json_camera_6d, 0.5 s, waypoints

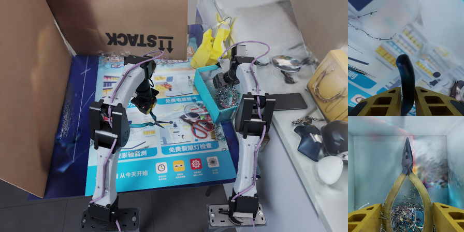R 235 -160 1018, -17 14 98, 95 -26 20, 50. L -109 -25 887, 7 62 78, 58 -66 47, 13. Camera 837, 1 -56 -83
{"right": {"position": [0.235, -0.160, 1.018], "rotation": [-0.279, -0.956, 0.090, 0.945, -0.256, 0.203], "gripper": 0.050}, "left": {"position": [-0.109, -0.025, 0.887], "rotation": [-0.810, -0.425, 0.404, 0.583, -0.660, 0.474], "gripper": 0.013}}

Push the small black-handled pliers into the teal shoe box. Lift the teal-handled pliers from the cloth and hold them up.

{"right": {"position": [0.236, -0.160, 1.020], "rotation": [-0.279, -0.956, 0.089, 0.945, -0.257, 0.201], "gripper": 0.064}, "left": {"position": [-0.109, -0.025, 0.887], "rotation": [-0.810, -0.423, 0.407, 0.583, -0.661, 0.473], "gripper": 0.000}}
